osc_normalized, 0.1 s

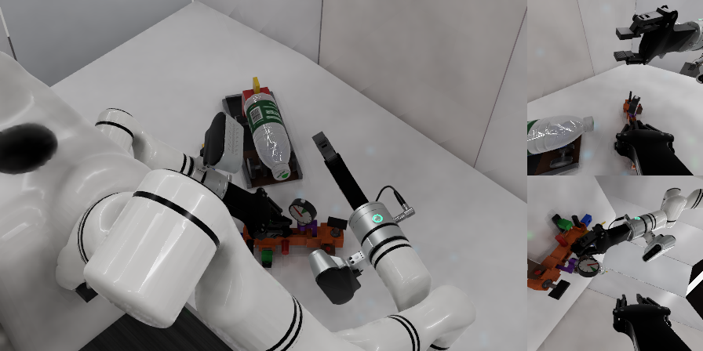R 405 -69 218, 42 91 -2, -35 18 92, 33. L 344 -49 60, 54 -54 -64, -72 -70 -1, 8. Camera -194 -531 1012, 47 46 -75, 70 -71 0

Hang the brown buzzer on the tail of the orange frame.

[0.000, 0.000, 0.000, 0.000, 0.000, 0.000, -0.04, 0.000, 0.002, -0.001, 0.002, -0.002, -0.003, 1.00]
